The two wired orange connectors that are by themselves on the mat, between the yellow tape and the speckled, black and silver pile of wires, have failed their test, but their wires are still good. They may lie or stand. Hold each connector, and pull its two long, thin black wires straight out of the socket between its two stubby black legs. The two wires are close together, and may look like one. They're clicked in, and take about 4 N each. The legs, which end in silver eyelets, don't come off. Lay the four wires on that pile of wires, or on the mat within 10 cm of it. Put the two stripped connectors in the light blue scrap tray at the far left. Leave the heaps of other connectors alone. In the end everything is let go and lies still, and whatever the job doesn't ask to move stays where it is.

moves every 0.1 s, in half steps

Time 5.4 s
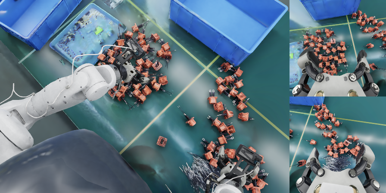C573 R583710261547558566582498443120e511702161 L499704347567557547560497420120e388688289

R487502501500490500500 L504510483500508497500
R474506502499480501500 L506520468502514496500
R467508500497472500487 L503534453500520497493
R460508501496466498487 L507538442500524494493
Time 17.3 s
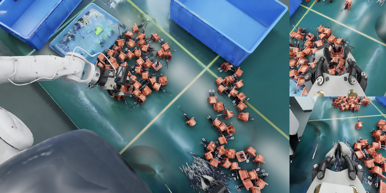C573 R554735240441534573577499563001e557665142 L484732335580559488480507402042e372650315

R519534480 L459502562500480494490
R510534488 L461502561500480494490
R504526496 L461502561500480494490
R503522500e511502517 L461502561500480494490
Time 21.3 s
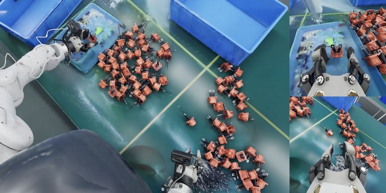C573 R547726267539535585590466473029e550676144 L436750407573534559563498423062e386673311

R493512495 L497500500500500500506
R492510497
R493510498
R496506498
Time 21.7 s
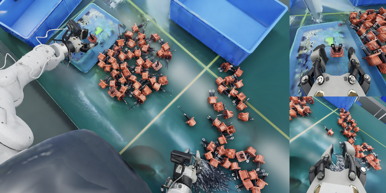C573 R547727266539536585590467473029e550676144 L436750407573534559564498423066e386673311

R497504500
hold
hold
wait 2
L500482500
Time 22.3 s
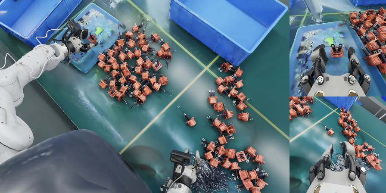C573 R546728266538537585591467473029e550676145 L436750407573534559563498423066e386673311

L500462500
L500442500
L500434497
L512436486500506503500
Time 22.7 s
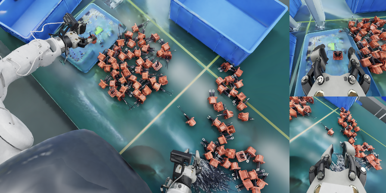C573 R546728266538537585591467473029e550676145 L436738407573534559563498423066e376663311

L524442475501510507500
L541464462501514510500
L551482453501518513500
L555496447501518516500
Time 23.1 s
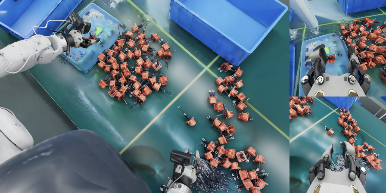C573 R546728266538537585591467473029e550676145 L445731400576539552555504417066e371654312

L553502448501518516500
L555508447499520514500
L554506450501520516500
L554500453502518514500
